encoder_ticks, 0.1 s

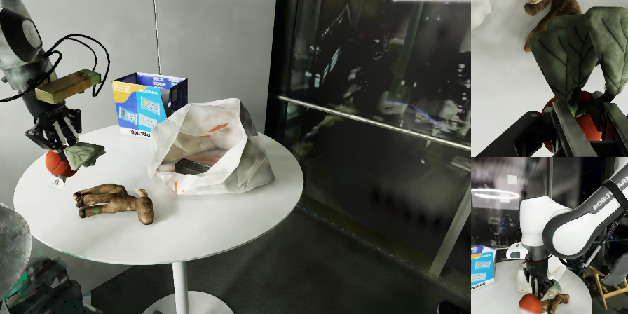R joints 8 -14 31 -144 -5 133 -54, 370 254 157, 12 -13 -98, -99 -11 -11, 30. Camera -60 -350 484, 83 33 -45, 39 -92 5
2142,1891,2398,411,1989,3566,1436,30

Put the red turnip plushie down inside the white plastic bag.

2136,1785,2343,349,2056,3576,1448,0
